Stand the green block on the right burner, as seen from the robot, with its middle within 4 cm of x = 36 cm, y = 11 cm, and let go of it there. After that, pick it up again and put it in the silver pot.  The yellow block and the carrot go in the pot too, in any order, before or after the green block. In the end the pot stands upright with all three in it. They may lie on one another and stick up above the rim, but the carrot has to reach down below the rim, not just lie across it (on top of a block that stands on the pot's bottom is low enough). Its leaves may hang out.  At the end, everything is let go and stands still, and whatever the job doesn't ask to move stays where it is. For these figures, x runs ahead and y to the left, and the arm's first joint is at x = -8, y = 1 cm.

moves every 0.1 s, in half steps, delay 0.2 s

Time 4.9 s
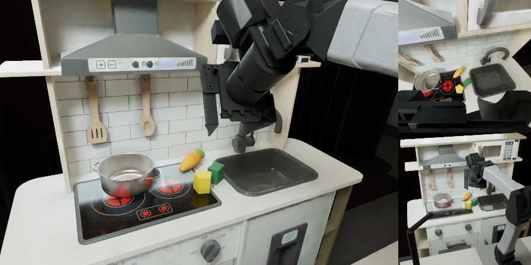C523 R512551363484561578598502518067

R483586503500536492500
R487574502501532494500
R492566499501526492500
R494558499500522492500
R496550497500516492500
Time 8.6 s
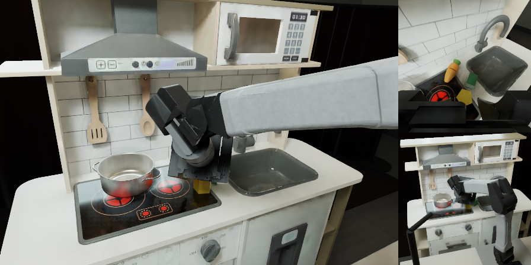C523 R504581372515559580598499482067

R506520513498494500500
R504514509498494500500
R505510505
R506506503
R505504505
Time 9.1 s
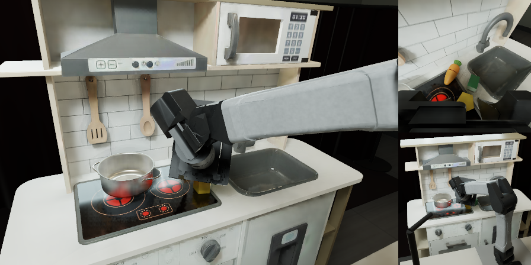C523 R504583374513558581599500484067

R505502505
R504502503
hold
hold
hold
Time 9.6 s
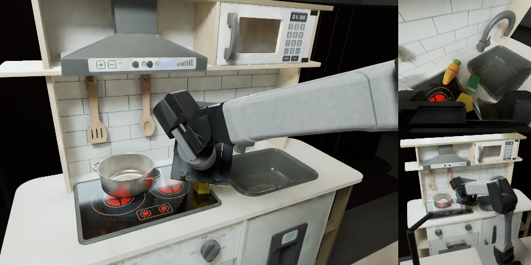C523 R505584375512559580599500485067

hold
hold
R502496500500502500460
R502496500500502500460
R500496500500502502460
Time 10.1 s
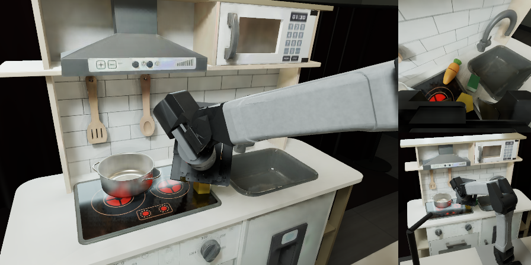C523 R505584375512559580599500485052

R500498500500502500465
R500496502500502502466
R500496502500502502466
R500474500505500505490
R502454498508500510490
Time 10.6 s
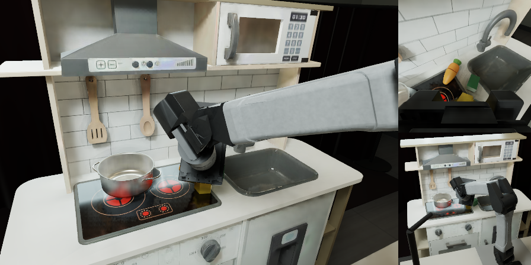C523 R505584375512559580599500485035

R493418493513496509490
R482384486515494509490
R451370491520482512490
R426372494524470513490
R410408493522462504490
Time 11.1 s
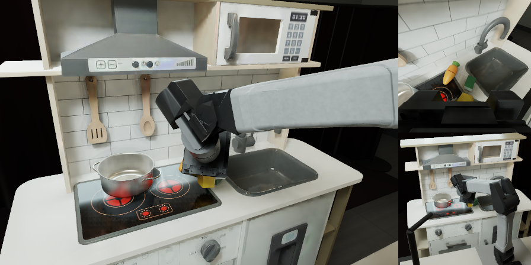C523 R504574374510558581599502486035

R403440496519458497490
R413462498513462494490
R411480499512462492490
R402490502514462492490
R402492500514462492490
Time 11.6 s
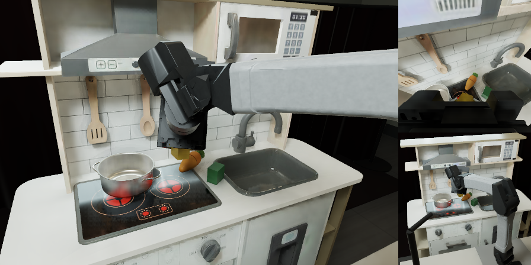C523 R489562374490547588600506508035

R407492497511464494490
R415492498511466496490
R421492497513468498490
R430494495511472498490
R444498493507478495490
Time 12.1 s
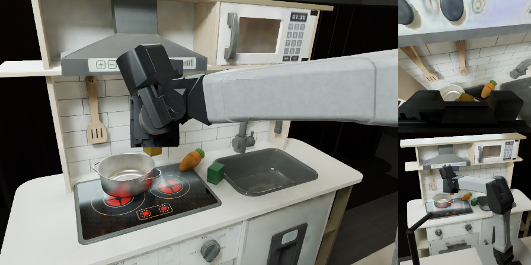C523 R474561376474540588596505527035

R452502493507482495490
R456502496507484497490
R458502494506484499490
R460508494504486499490
R463510493504486499490
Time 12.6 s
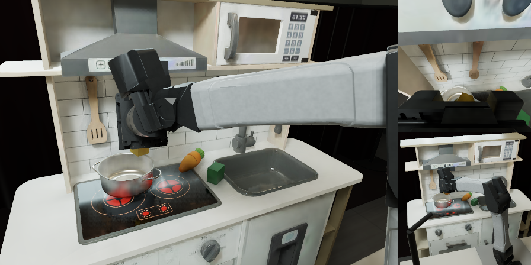C523 R468562376467538586594502535035

R463516493503486496490
R465516491503488496490
R469516490503490496490
R473510491503490496490
R478506490503492496490
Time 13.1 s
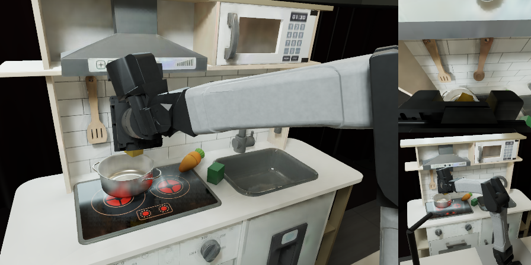C523 R465563377463537585592502539035

R480508490500494498490
R480506490500494498490
R480506490502494498490
R483504493
R489500496
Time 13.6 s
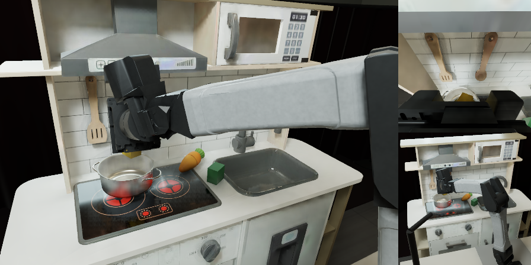C523 R463564376462537585591501541035

hold
hold
hold
hold
hold
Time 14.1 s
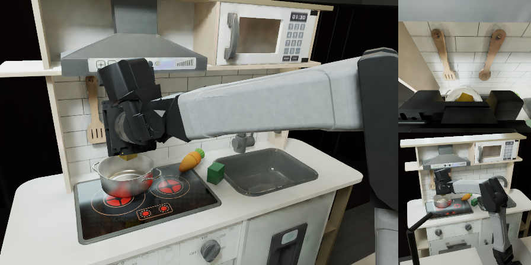C523 R462565375461537584591500542035

R507526507496494499490
R514554513494490497490
R520568512493490493490
R518580522488494490490
R508568532487500495490
R503552527488500498490
R500532531488506498490
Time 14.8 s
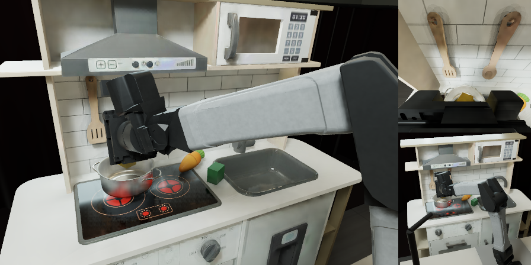C523 R461573377456540581588501548035

R498508532488510498490
R498494532492512500490
R502496531491512502490
R507504528488512500490
R511506527490512498490
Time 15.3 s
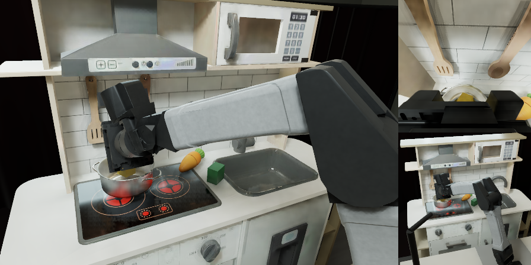C523 R459578381459547578588500547035

R509508518494510501490
R509508508496506501490
R510510502496504501490
R508512500496504501490
R510512500494504501490
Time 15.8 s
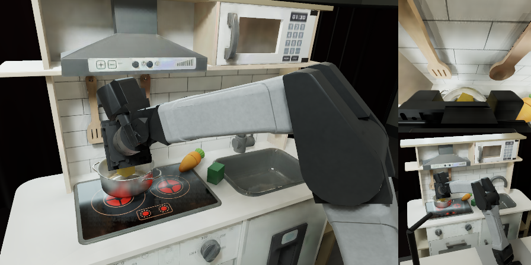C523 R459580382462551577589500545035

R512512502494504501490
R513512505496504499490
R511512504496504499490
R511512504496504499490
R513512505496506499490
R510512502
R508510501
R508508501
R507506503
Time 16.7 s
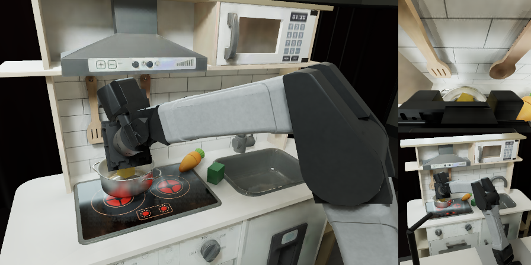C523 R459580382462552577590501544035

R507506503
R506506503
R506504501
R504504501
R504504501
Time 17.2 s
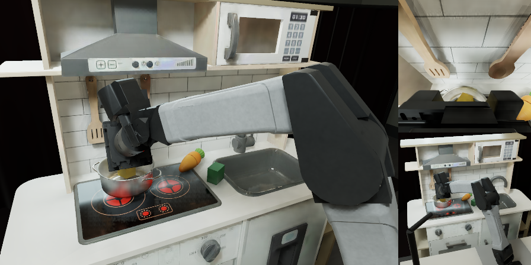C523 R459581382462552577590501544035

R502502500
R502502500
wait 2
R500500500500500500514
R500500500500498500513
R500500500500498500513
hold
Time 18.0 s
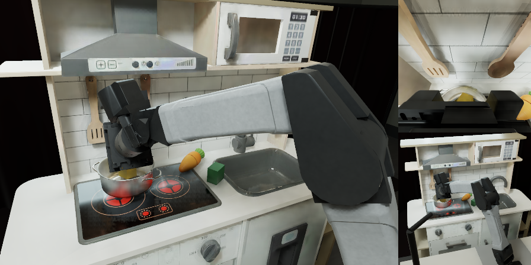C523 R460581382463552577590500543048

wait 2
R501472496503498505500
R503446494506498509500
R508454481513500509500
R510462467517502507500
R515456466521504506500
R515450466525504507500
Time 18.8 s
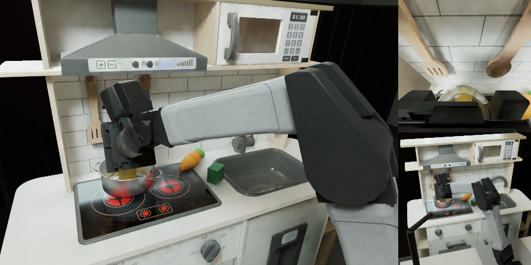C523 R461580382463549579591501542048

R517432467529502510500
R525416466531502510500
R547404478525496507500
R567394488517490505500
R581408493507480503500
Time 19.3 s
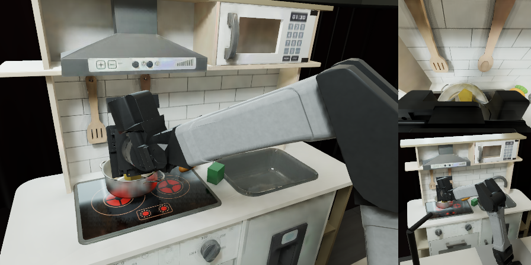C523 R466576377463536585591499541048

R585428494498472502500
R565454490494472501500
R552472481490466498507
R553482478486462497507
R547480476488462498500
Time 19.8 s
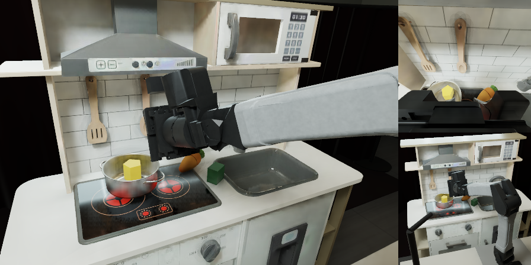C523 R484569378457541580588499548050

R551454489494462501504
R550438493498460500500
R537428497504462503500
R534428504506462503500
R538440501502460498500
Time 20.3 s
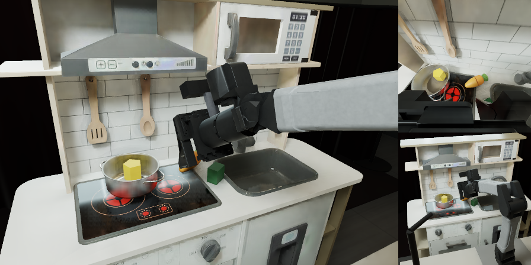C523 R501573377449557564579502561059

R540452502501462496500
R539458507505462495500
R532466512505462495500
R528476512503464494500
R518476514507470495500
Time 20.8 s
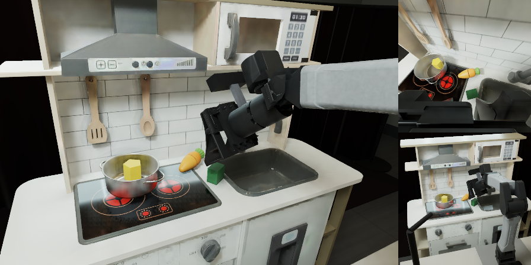C523 R513572377443566549568505573059

R512472510511474498500
R508470510511478498500
R510470510510482500500
R508472512510486500500
R506474509508488500500
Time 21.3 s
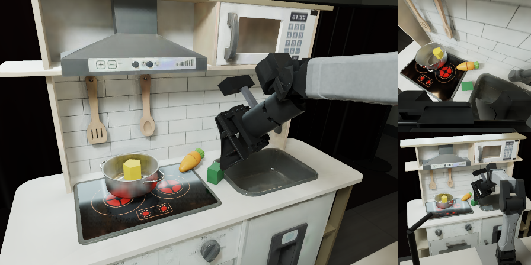C523 R519574377440570539559506581059

R504474509508488500500
R506474511508488500500
R506472511508490500500
R502470513510492502500
R495468513512494502500
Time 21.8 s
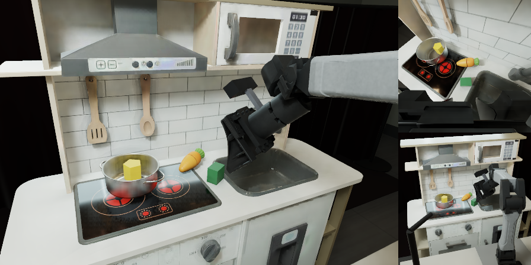C523 R522575376440572534555507583059

R491470513512494502500
R492470511510496502500
R492470511510496502500
R492470511509496504500
R492474509507496503500
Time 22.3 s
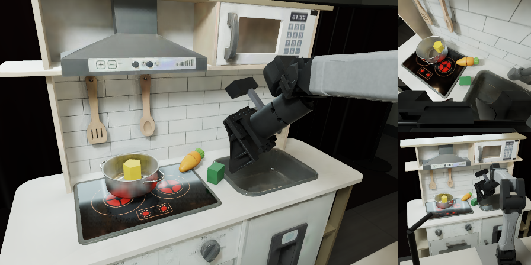C523 R523574377440572535554505584059

R495484503
R498490502
hold
hold
hold
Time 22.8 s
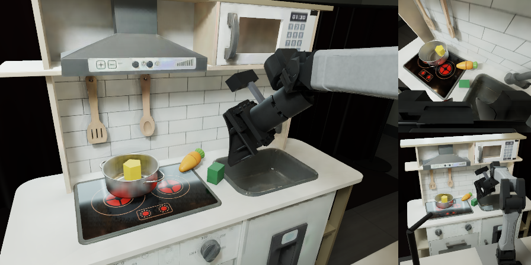C523 R522571378438570536553503585059

hold
R484518509
R468538518498500498500
R475538516
R473554505491502496500
R477552506493504497500
R477558504493506497500
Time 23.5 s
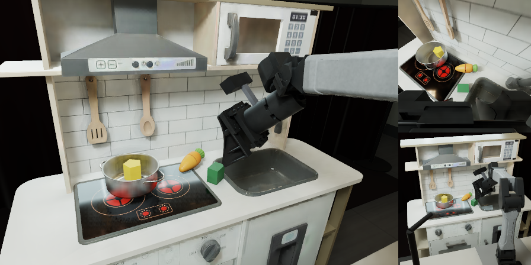C523 R518574381437569536551502586059

R481566494489506496500
R485564491487506495500
R492554490489504494500
R491546494491504494500
R491542496495504495500
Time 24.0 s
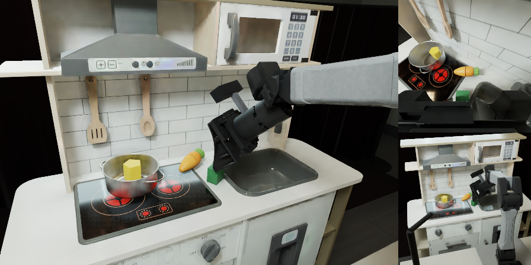C523 R514579384437569536552502586059

R488540498494504497500
R490542498494504497500
R490542498493506497500
R493542493493506495500
R496538489491504494500
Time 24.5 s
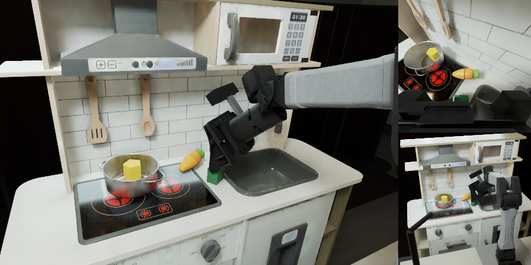C523 R512580386437567538552500585059

R498534487491504494500
R500532488491504496500
R500532488493504497500
R500530488493504497500
R500526490493504497500
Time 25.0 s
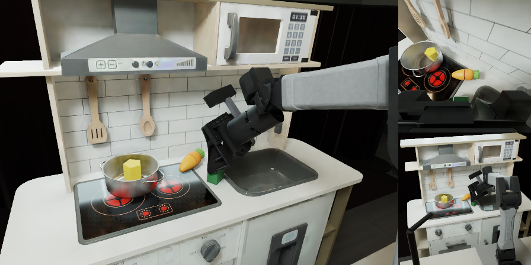C523 R512582386437568538552500585059

R499516494
R501508496
R500504498
hold
hold
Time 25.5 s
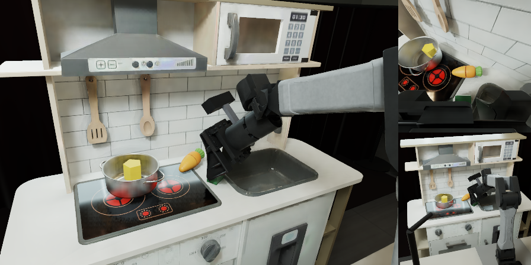C523 R512585385439570537554502584059

hold
R500500500502498500460
R500500500502498500460
R500500500500498500460
R502498500500500500467
R502498500500500500467
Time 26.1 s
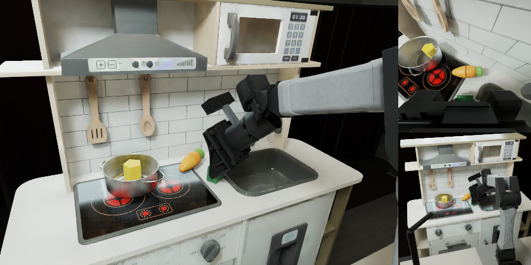C523 R512585385439570537554502584034

R502498500500500500467
R502478498506500501490
R502456498511500504490
R491448484509500504490
R477438469509502504490
R453442460507502503490
R435454459505504505490
R445470469503506505490
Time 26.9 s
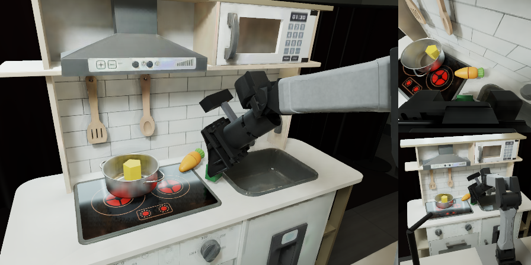C523 R508581382438569538553501585034

R455482481502508502490
R465488489502508500490
R467490494502506500490
R470492498
R475496503
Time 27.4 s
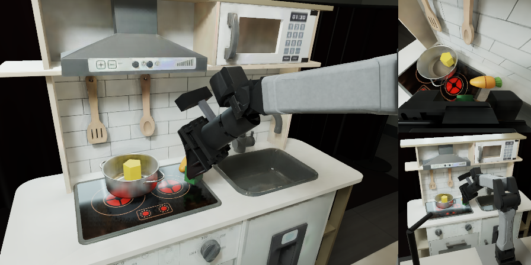C523 R497581376439570537552501585034

R480500506500504502490
R485504505
R487504504
R487504504500502500490
R488510500
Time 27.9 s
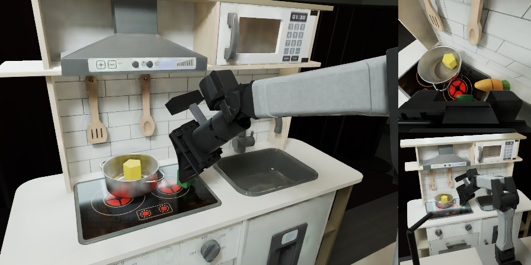C523 R494583376439570537553501585034

R492512499
R494504501
hold
hold
R496500501
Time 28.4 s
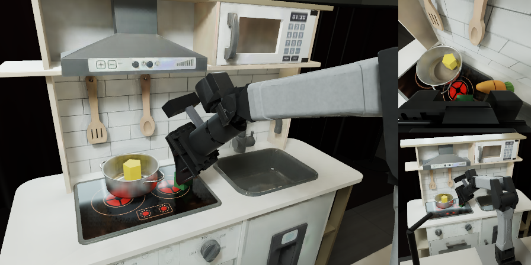C523 R493584375439570537553501585034

R496500501
hold
hold
hold
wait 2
R500500500500500500522
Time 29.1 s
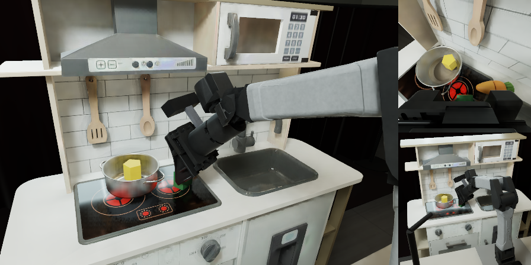C523 R492584376439570537554502584033

R500500500500500500522
R500500500500500500521
hold
hold
hold
hold
